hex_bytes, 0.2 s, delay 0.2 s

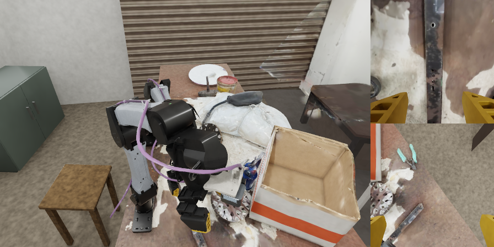R 68 467 306, 44 87 -22, -45 0 -89, 92. L -4 709 536, 8 97 -21, -93 0 -36, 51. Camera 798, 0 59 81, 100 0 0

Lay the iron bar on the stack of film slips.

80080080080080080000E66B7316D683F8BA77B711
